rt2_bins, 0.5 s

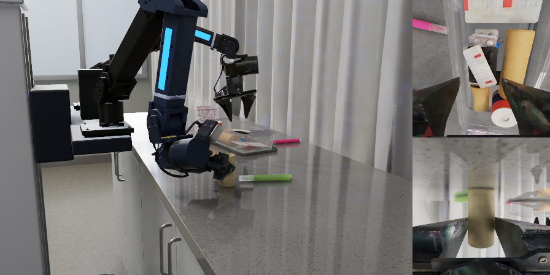R 247 -408 46, 89 32 -31, -34 94 0, 39. L 470 4 98, 13 1 -99, -98 -12 -13, 61. Camera -118 -1252 311, 34 92 -20, 94 -35 0

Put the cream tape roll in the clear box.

0 128 128 150 129 128 128 186 128 128 128 128 128 128 73
